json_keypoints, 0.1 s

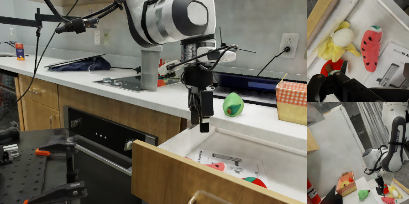R 530 -34 -8, 3 -18 -98, 32 93 -16, 88. Camera 211 -474 203, 37 89 -26, 93 -37 6
{"arm": {"points": [526.6, -12.5, 109.7, 513.2, -84.4, 0.3, 547.6, 16.5, -17.0]}}

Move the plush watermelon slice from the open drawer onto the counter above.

{"arm": {"points": [538.7, -11.0, 70.6, 523.7, -83.3, -38.4, 560.1, 16.8, -56.2]}}
